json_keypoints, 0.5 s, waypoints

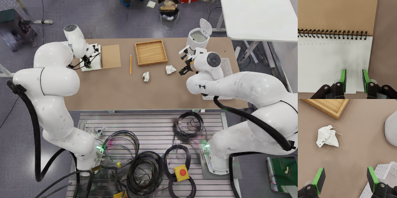R 471 -216 109, 48 19 -86, 60 -78 16, 82. L 559 441 27, 1 1 -100, -98 -22 -1, 32. Camera -213 16 1086, 43 1 -90, 0 -100 -1
{"right": {"points": [413.7, -238.8, 212.2, 440.7, -176.4, 101.0, 501.7, -256.1, 117.6]}, "left": {"points": [557.9, 439.8, 147.2, 533.1, 435.4, 27.0, 584.0, 446.8, 27.5]}}

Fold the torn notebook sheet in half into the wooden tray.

{"left": {"points": [559.9, 440.1, 141.4, 533.9, 434.1, 21.5, 585.1, 446.1, 21.3]}}
